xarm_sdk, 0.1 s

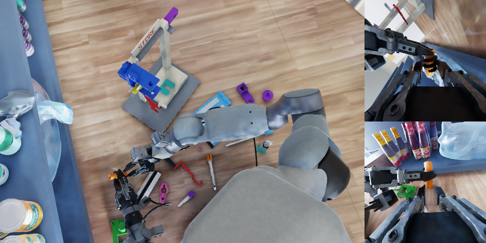R 371 64 195, 25 81 -53, 91 -39 -17, 20. L 387 84 208, 91 -39 -17, 14 65 -74, 34. Camera 116 44 1433, 19 -20 -96, -72 -69 0
right.set_servo_cartesian([371.4, 64.2, 194.7, -162.4, -56.3, 51.9])
right.set_gripper_position(168)
left.set_servo_cartesian([386.7, 83.8, 208.2, -102.7, 40.5, -121.5])
left.set_gripper_position(286)

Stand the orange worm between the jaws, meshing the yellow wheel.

right.set_servo_cartesian([371.3, 64.1, 194.6, -162.3, -56.2, 51.8])
right.set_gripper_position(278)
left.set_servo_cartesian([386.8, 83.9, 208.1, -102.7, 40.5, -121.5])
left.set_gripper_position(0)
